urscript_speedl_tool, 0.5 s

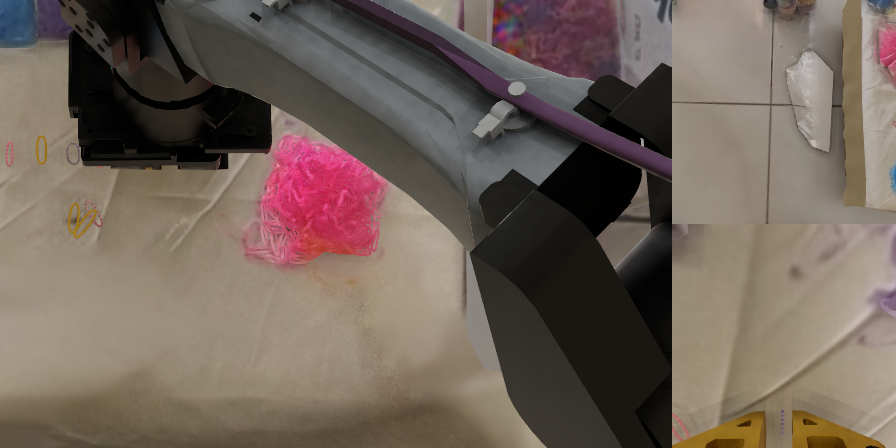R 9 777 249, 2 100 -2, 100 -2 3, 6. L -353 483 211, -2 88 48, 100 2 0, 93. Camera 790, 13 96 25, 99 -13 0

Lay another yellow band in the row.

speedl(in_tool([-0.019, -0.028, -0.052, -0.03, -0.03, -0.72]), a=5) # right
rq_move(183) # right
speedl(in_tool([0.000, 0.000, 0.000, 0.00, 0.00, 0.00]), a=5) # left
rq_move(0) # left
